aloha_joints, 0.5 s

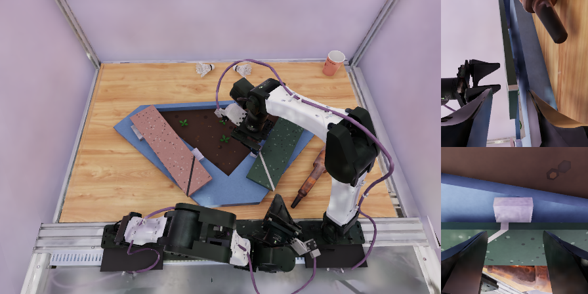R joints 39 111 90 -65 -2 -21, 279 -92 91, 3 6 -100, 86 -51 0, 62. L joints -102 133 60 53 -69 73, 84 -143 64, 85 -51 -12, -10 6 -99, 37. Camera -122 44 838, 46 -1 -89, -2 -100 0
[-1.784, 2.314, 1.049, 0.928, -1.208, 1.266, 0.42, 0.674, 1.943, 1.576, -1.138, -0.036, -0.372, 0.71]

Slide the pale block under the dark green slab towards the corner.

[-1.755, 2.324, 1.049, 0.933, -1.207, 1.265, 0.41, 0.679, 1.952, 1.554, -1.102, -0.036, -0.365, 0.71]
